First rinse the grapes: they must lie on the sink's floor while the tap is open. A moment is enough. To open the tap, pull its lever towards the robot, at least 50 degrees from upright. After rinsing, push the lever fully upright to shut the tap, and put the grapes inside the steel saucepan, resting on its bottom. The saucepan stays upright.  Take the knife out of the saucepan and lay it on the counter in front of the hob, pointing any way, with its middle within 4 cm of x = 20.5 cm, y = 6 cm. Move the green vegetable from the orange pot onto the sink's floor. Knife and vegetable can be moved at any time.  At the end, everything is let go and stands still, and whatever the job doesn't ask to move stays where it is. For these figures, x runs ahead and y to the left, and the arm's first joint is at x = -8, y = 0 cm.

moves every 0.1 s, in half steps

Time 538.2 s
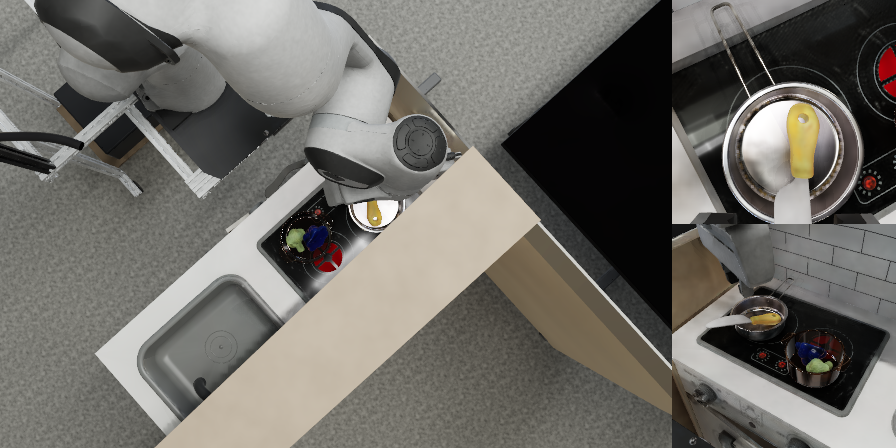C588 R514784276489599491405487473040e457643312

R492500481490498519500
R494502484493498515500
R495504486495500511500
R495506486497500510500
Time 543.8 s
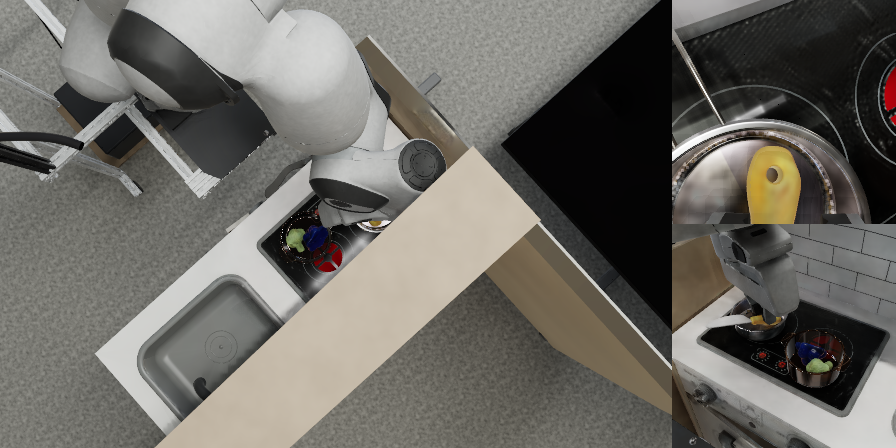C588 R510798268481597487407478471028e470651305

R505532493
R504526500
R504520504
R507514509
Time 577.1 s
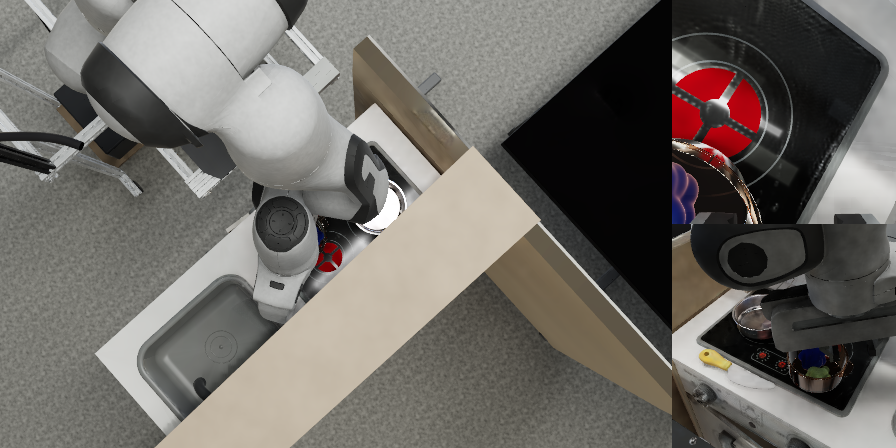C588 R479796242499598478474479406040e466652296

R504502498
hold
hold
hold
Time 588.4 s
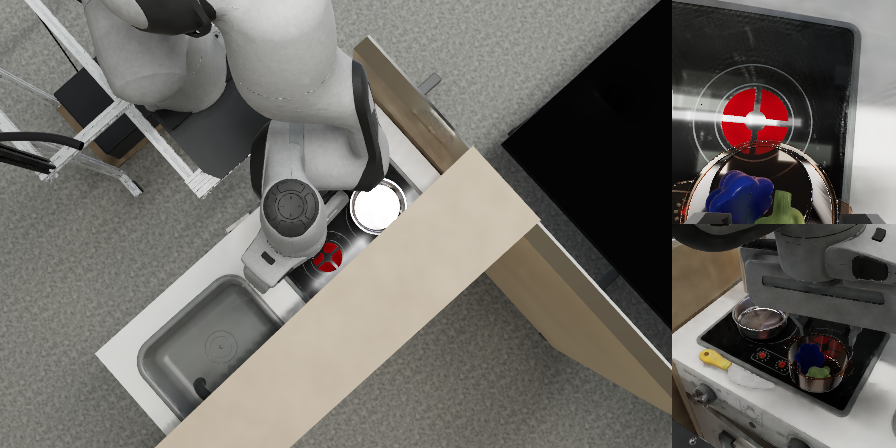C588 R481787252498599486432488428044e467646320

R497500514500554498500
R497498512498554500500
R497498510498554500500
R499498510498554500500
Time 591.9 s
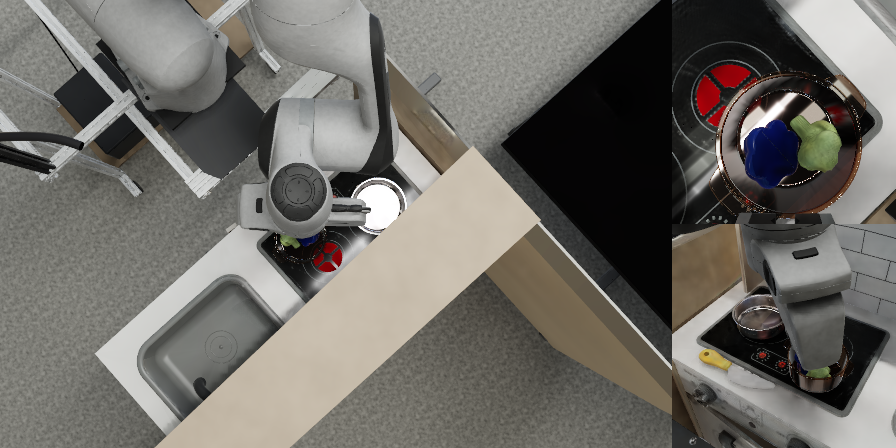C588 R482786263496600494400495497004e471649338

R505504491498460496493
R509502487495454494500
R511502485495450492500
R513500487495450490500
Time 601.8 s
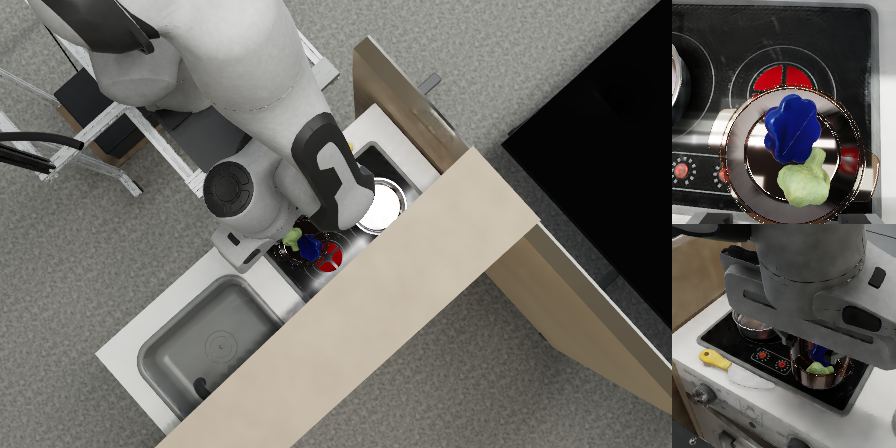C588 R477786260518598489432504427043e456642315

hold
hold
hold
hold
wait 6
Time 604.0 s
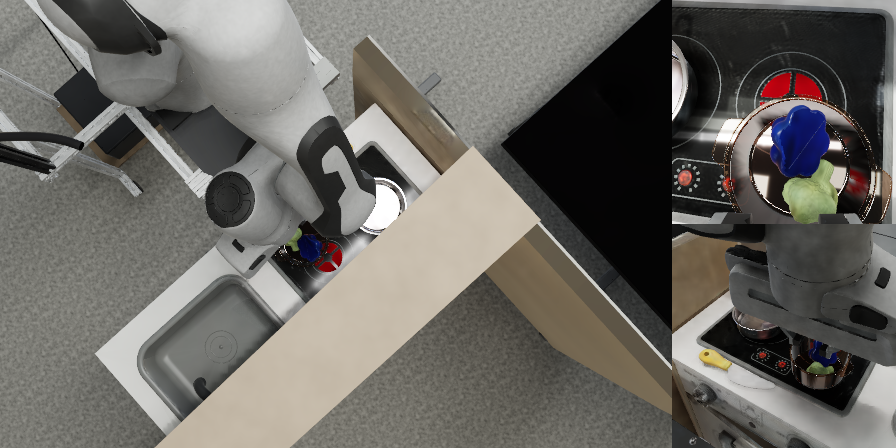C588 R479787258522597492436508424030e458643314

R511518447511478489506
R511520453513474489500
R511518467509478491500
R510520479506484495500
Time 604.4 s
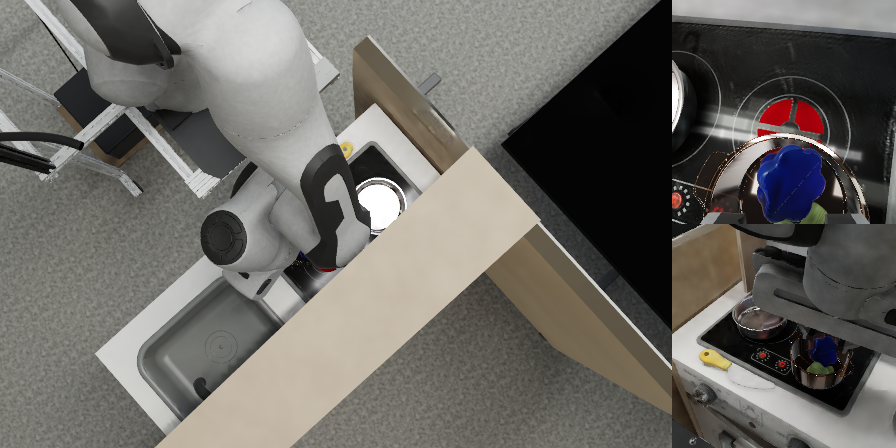C588 R482789252528596500444516419032e463646312

R511522493502490500500
R514522503502494500500
R512520503
R508520503
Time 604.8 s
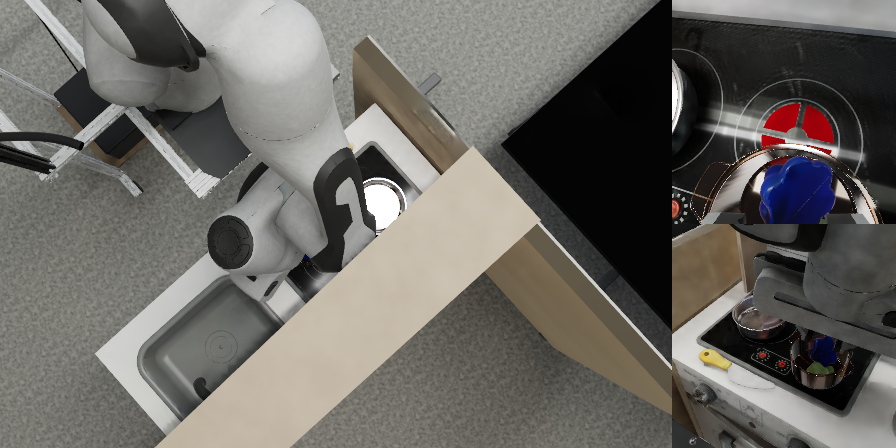C588 R484792253528596501446517418032e468648312

R504520500
R502518498
R502520498
R502522498
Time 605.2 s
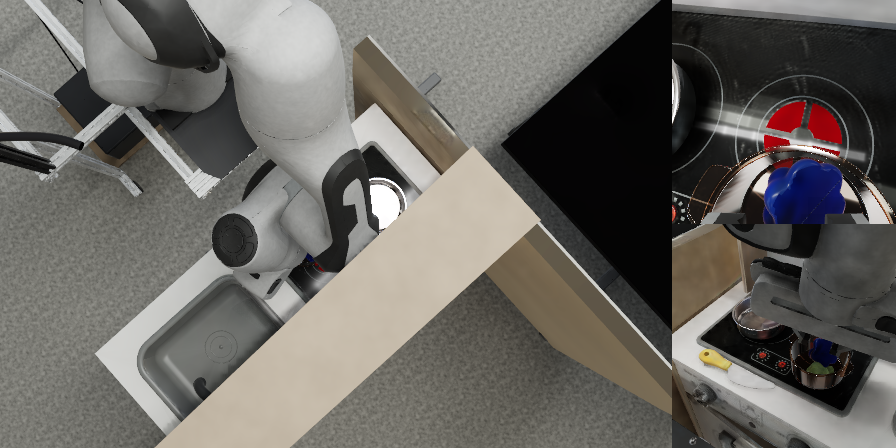C588 R485794253528596501446517418032e471650312

R502518496
R500514496
R499508494
R499506494
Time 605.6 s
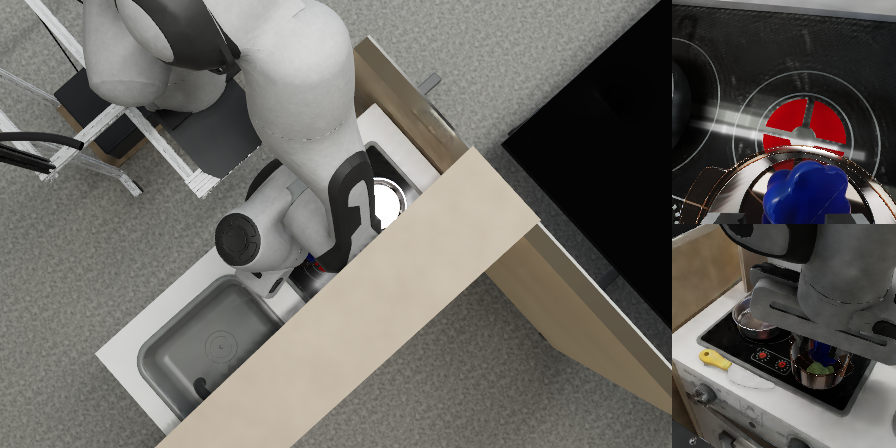C588 R485796253527596501446516418032e473651312

R499504494
R498504496
R498502496
hold
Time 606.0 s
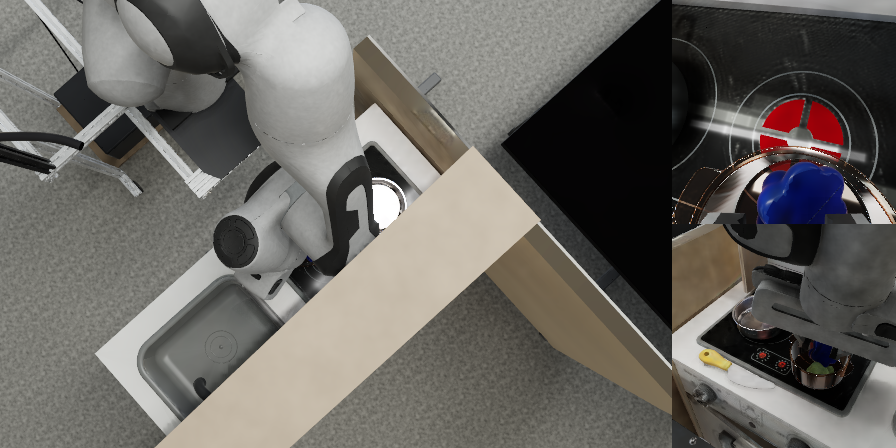C588 R485796253528596501446517417032e473651312

hold
hold
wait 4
R502506500
R504510502
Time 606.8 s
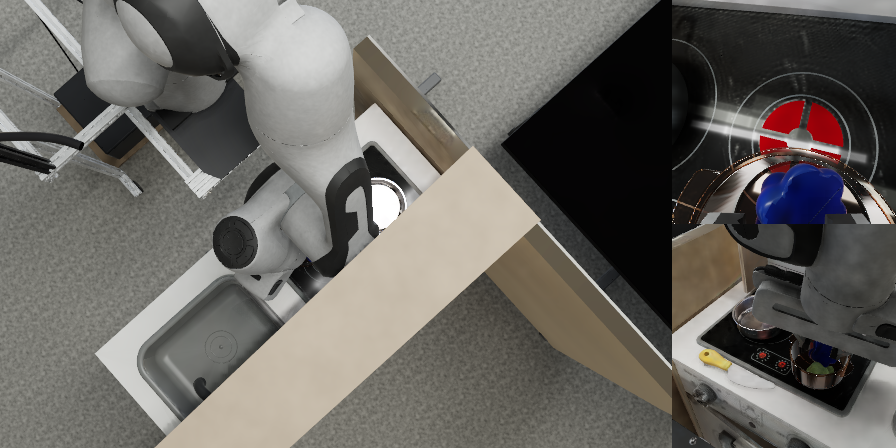C588 R485796253529596502447517417032e473652311

R504514502
R504516500
R506516497
R503516494
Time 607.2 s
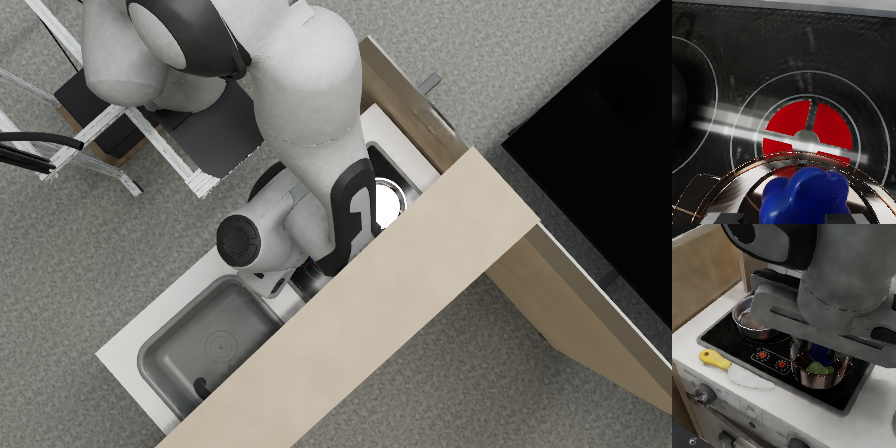C588 R486798253529596502447517417032e476653311

R501514494
R499514494
R497514494498502502500
R498510498496508504500
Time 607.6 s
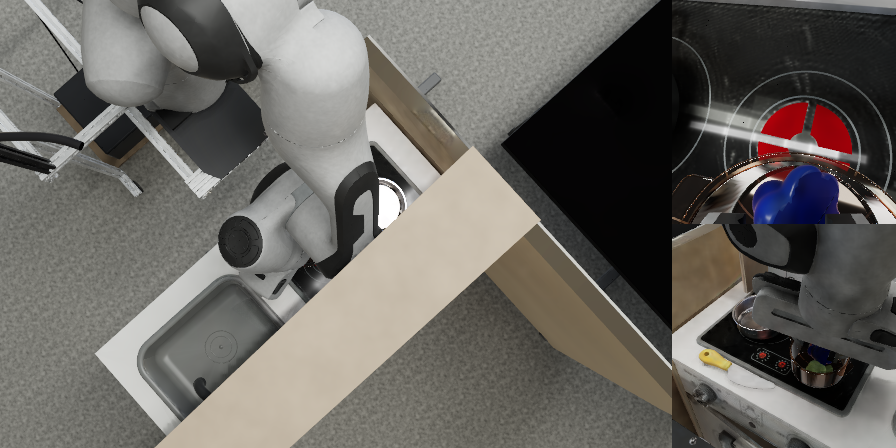C588 R486799253529596501446517418032e477654311

R498510502495514507500
R494506503495512507500
R490504503495508509500
R490504503497504508500
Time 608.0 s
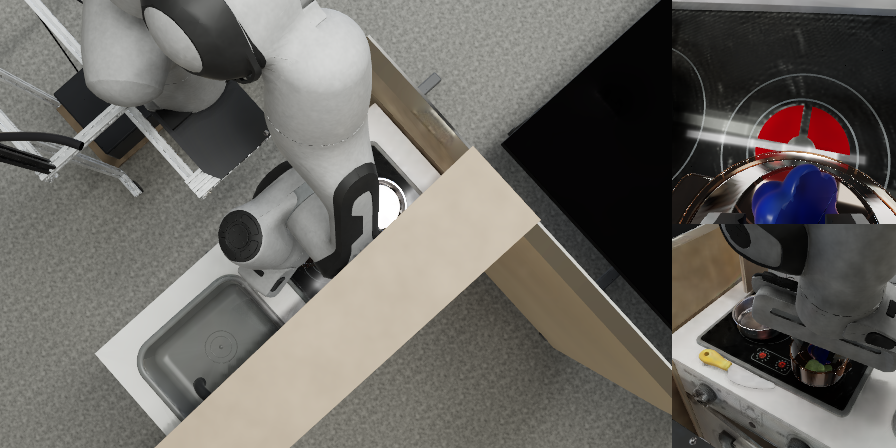C588 R487799253529596499442517420032e478654311

R490504503497502508500
R490504503497502508500
R490504503497502508500
R490504503497502508500
R492502503499502506500
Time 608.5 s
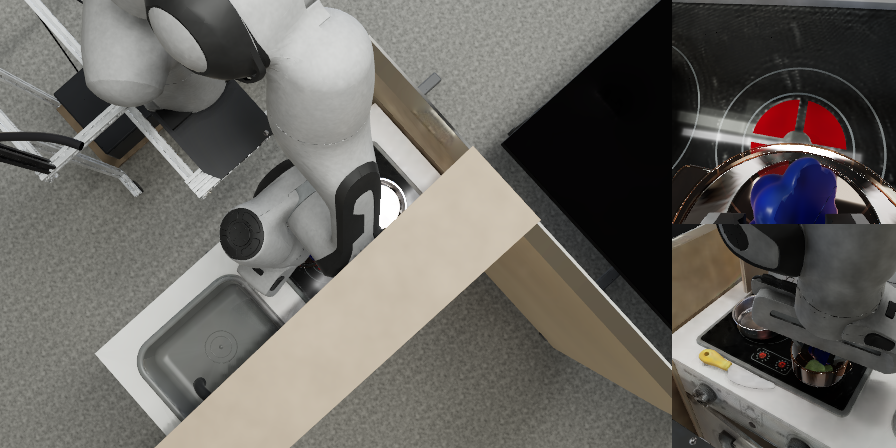C588 R485800253527596497442514420032e479655312

R496500502
hold
hold
hold
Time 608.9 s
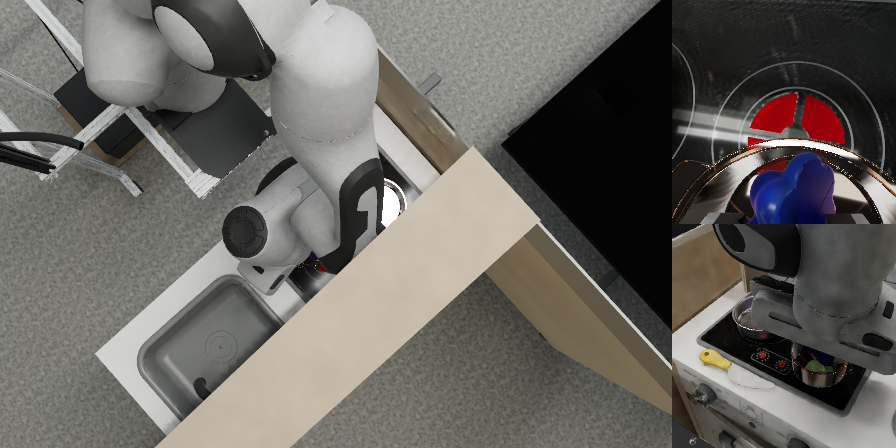C588 R485800253526597497441513421032e479655312

hold
hold
hold
hold
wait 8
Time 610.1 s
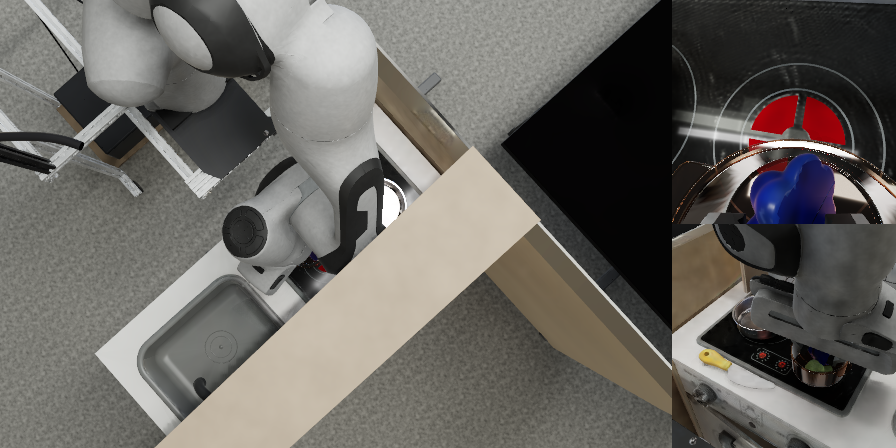C588 R486800253526597497441514421032e479655312

hold
hold
hold
hold
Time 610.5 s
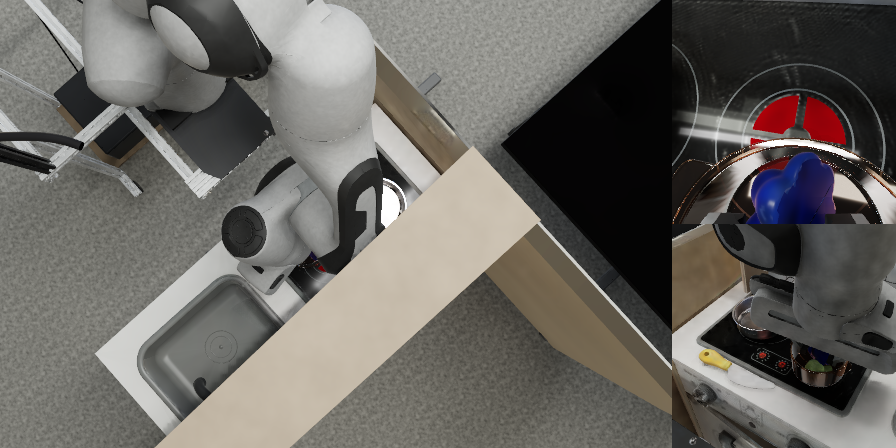C588 R485800253526596497441514421032e479655312

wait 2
R500500500498500498500
R502502500494500497500
R504502500491500493500
R506502499489500491500
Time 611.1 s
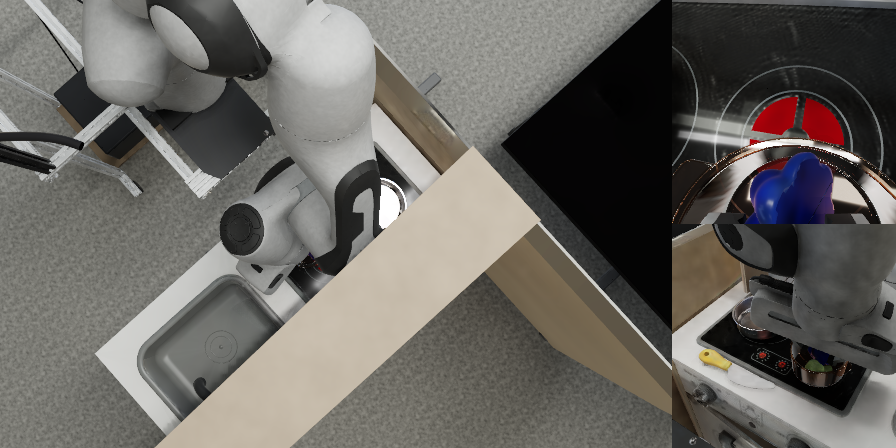C588 R485800253528596495440513421032e479655312

R504502500489500491500
R504502498489500491500
R506502497489498491500
R508500497489498491500
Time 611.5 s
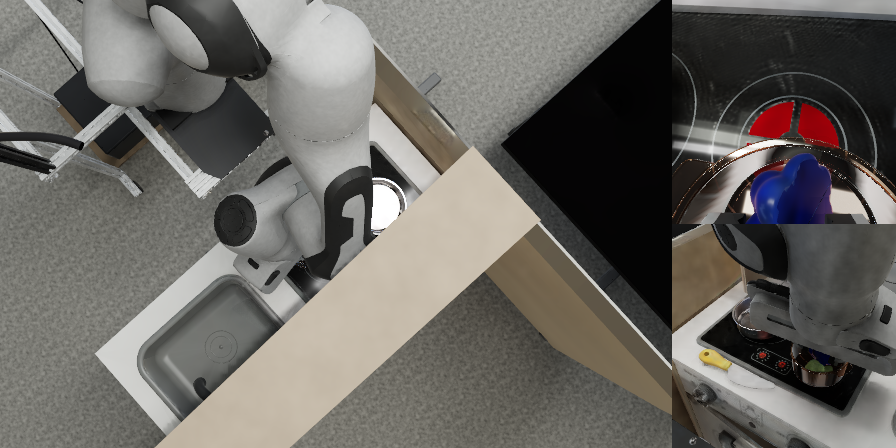C588 R485800253531595491440512421032e478655312

R508500499491498493500
R508502501493498495500
R508502501495498494500
R506504501497498494500
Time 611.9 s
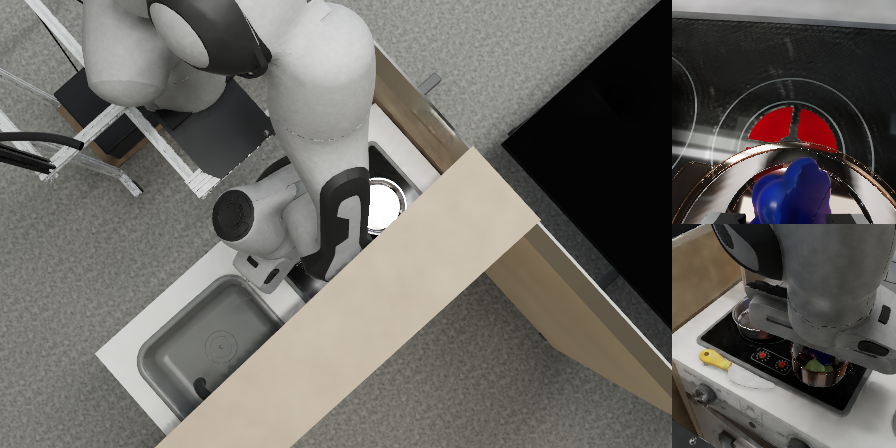C588 R486799252532594489440511420032e479655313

R506504501
R504504502
R502504500
R502504500
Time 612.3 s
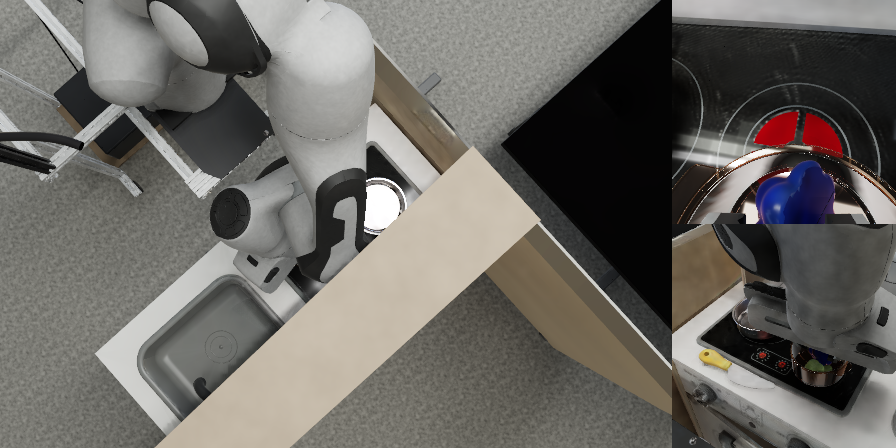C588 R486799253534593488441511420032e479655313

R500504500
R498504498
R498504498
R498504498
R498504498
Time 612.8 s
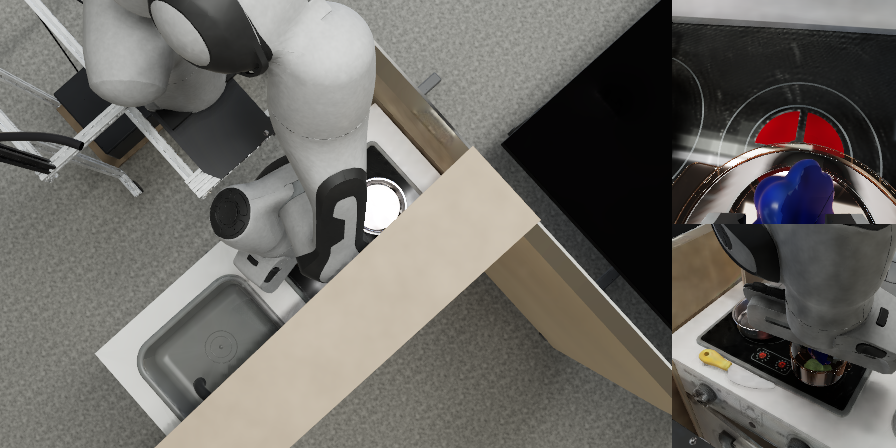C588 R486799253534593488441511420032e479655313

hold
hold
hold
hold
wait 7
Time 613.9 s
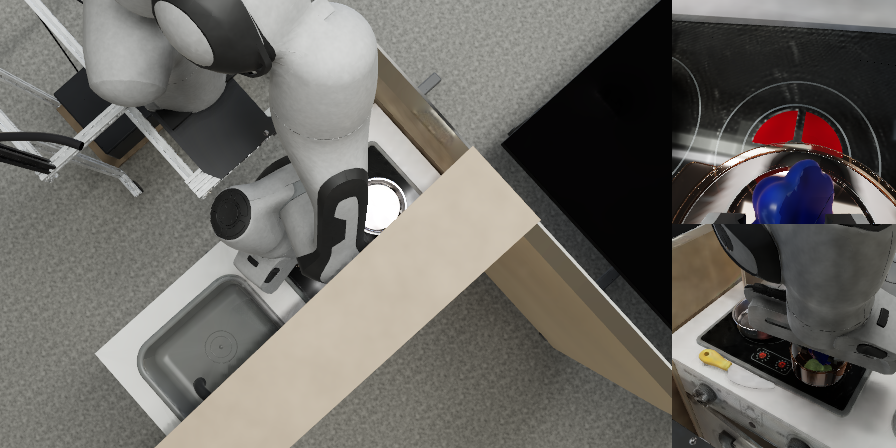C588 R486800252534593488442511420032e479655313

hold
R500500500500500500468
R500500500500500500468
R500500502500500502479
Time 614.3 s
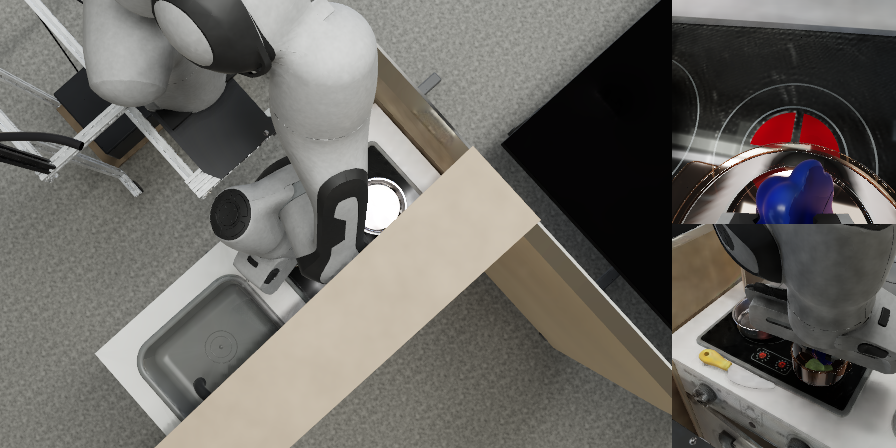C588 R486800252534593488441511420021e479655313

R500502504500500502479
R500502504500500502480
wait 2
R500502504
R500502504
R500502504
R500502504
R500502504
R500502504
R500502504
R500502504
R500502504
R500502504
R500502504
R500502504
R500502504
R500502504
R500502504
R500502504
R500494504
R502488502
R500486502
R498486502
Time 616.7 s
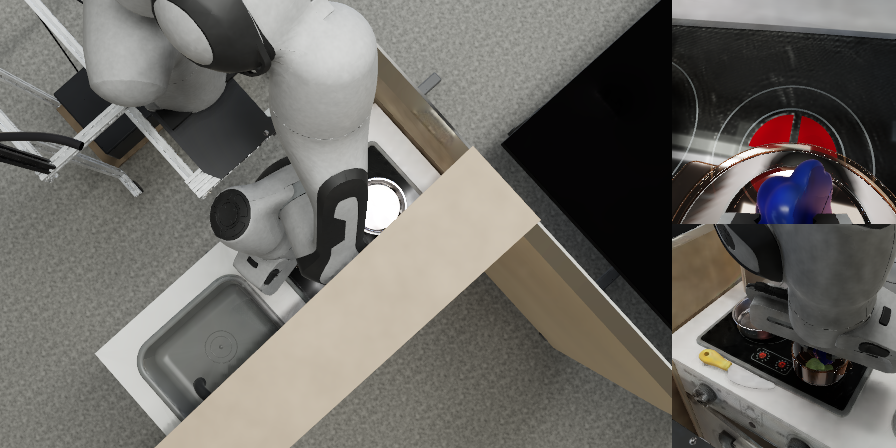C588 R486799252534593487441511420020e479655313

R498486504
R500486504
R500486504
R501486506
R501486506
R501488506
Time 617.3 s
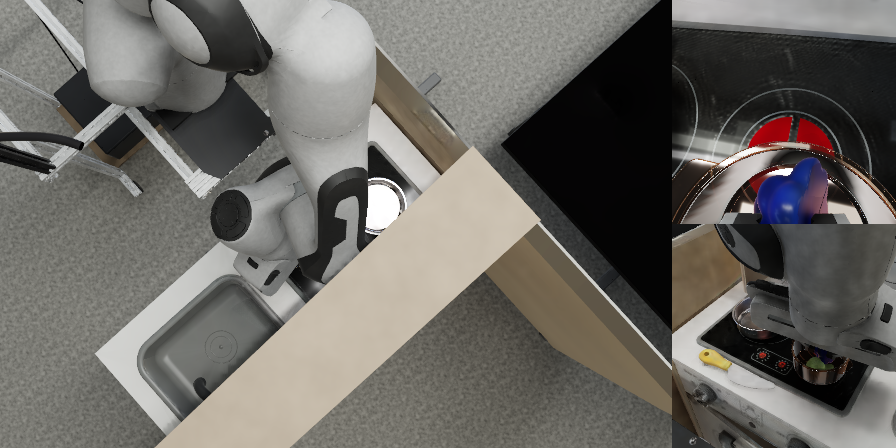C588 R486798251533593487441510420018e479655313

R501490506
R499494506502500500483
R497498506502500500484
R496500504500500500484
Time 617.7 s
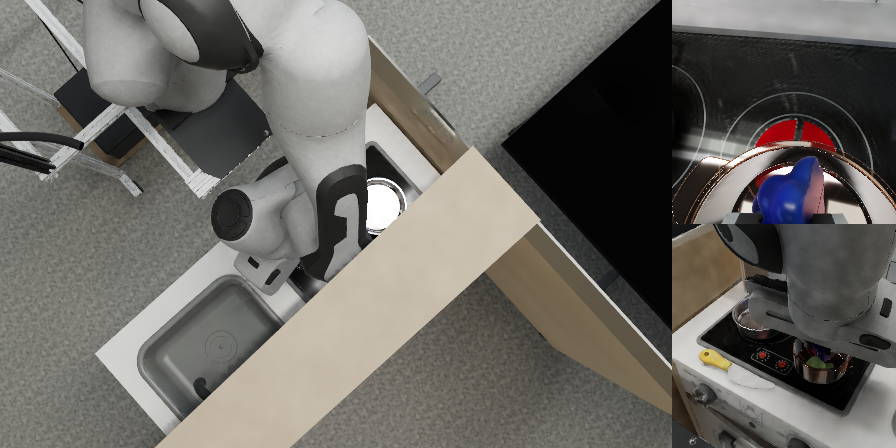C588 R487797252533593488441511420017e477653314

R496502502
hold
hold
hold
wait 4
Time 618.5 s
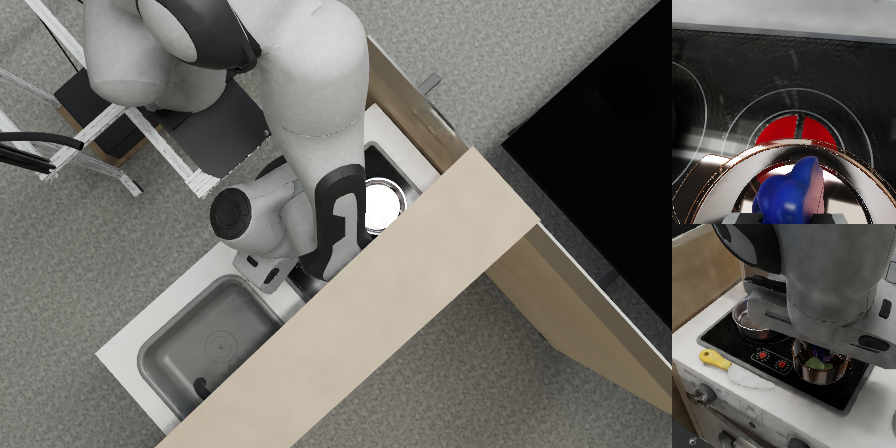C588 R486797252533594488441511420017e477653314

hold
hold
hold
hold
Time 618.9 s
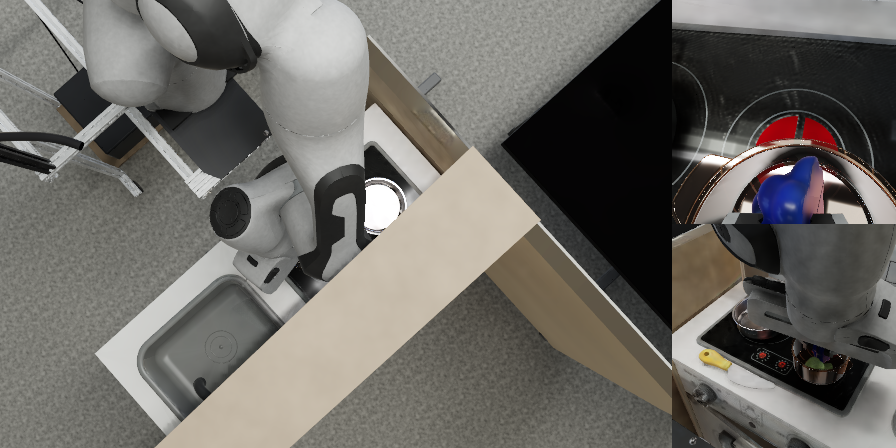C588 R486797252534593488441510420017e477653314

hold
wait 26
R494486505
R491472507
R491464509
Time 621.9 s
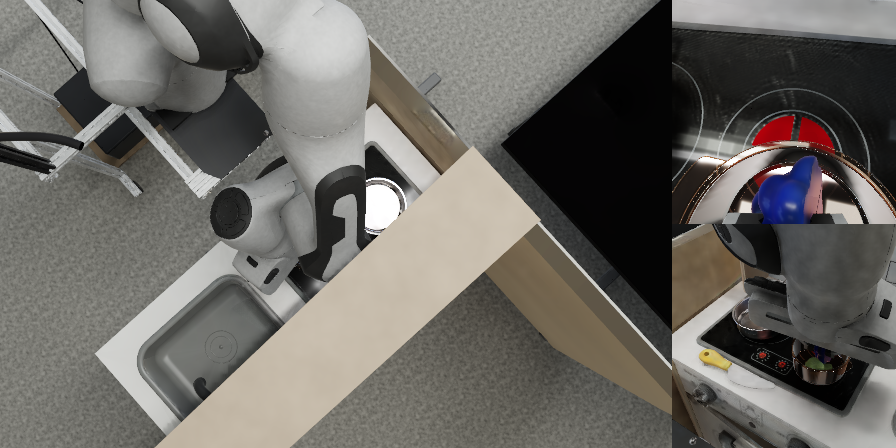C588 R486797252533594487441509420017e476653313

R493456511
R493448515
R493444515
R492440519
